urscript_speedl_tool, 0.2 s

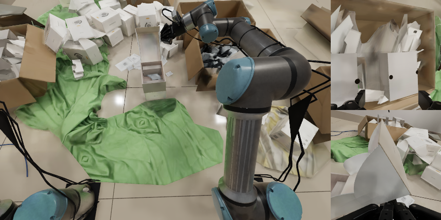R -38 528 713, -84 55 -1, -12 -17 98, 0. L -884 455 657, -10 91 40, -24 -41 88, 87. Camera 751, 1 89 46, 100 -1 0

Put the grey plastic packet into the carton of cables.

speedl(in_tool([0.000, 0.000, 0.000, 0.00, 0.00, 0.00]), a=5) # right
rq_move(255) # right
speedl(in_tool([-0.075, -0.040, -0.112, -0.03, -0.10, 0.19]), a=5) # left
rq_move(0) # left
